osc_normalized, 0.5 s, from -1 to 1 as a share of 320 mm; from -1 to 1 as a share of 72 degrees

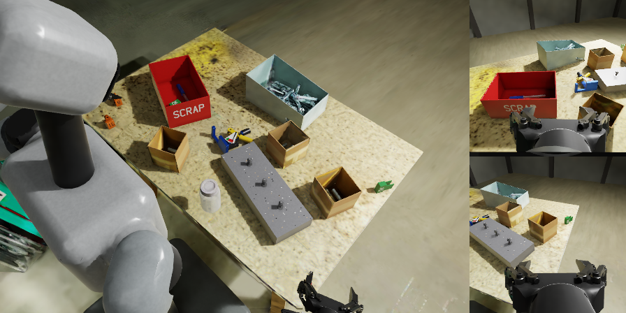R 291 -454 246, 75 30 -58, 38 -92 1, 89. L 300 445 256, 75 -32 -58, -40 -92 -1, 89. Camera -48 -480 1045, 43 44 -79, 71 -70 0

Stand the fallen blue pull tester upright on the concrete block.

[0.000, 0.000, 0.000, 0.000, 0.000, 0.000, -1.00, 0.099, -0.038, 0.013, -0.034, -0.011, -0.023, -1.00]
